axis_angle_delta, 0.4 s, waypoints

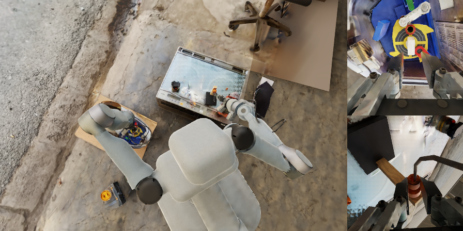R 309 -396 313, 77 8 -63, 46 60 65, 17. L 404 211 168, 0 0 -100, 96 29 0, 26. Camera 23 89 1531, 23 -13 -96, -49 -87 0

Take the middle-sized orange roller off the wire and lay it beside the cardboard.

right position: -2.2 1.7 0.2; rotation: 0.66 0.75 -0.05 2.4; gripper: 1.4
left position: 0.0 0.0 0.0; rotation: -0.16 -0.37 0.91 0.1; gripper: 2.6
